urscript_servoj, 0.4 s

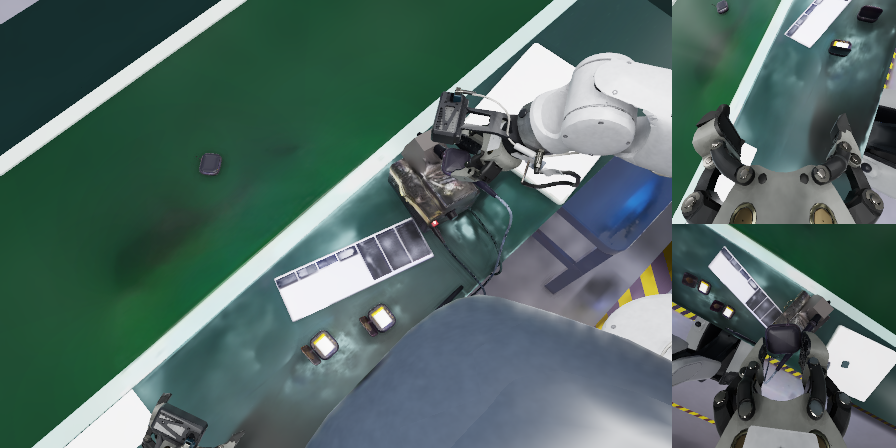R joints -28 22 29 -126 3 -13 48, 332 -382 262, 42 27 -87, 52 -86 -1, 47. L joints 30 -16 10 -112 50 -7 6, 336 168 105, 41 -71 -57, -91 -40 -15, 121. Camera 189 18 1017, 25 -23 -94, -68 -73 0
servoj([-0.4918, 0.3810, 0.5070, -2.1917, 0.0589, -0.2332, 0.8401]) # right
rq_move(155) # right
servoj([0.5173, -0.2794, 0.1705, -1.9551, 0.8653, -0.1293, 0.1067]) # left
rq_move(0) # left

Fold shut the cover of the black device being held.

servoj([-0.4914, 0.4434, 0.4518, -2.1269, 0.0755, -0.1890, 0.7879]) # right
rq_move(177) # right
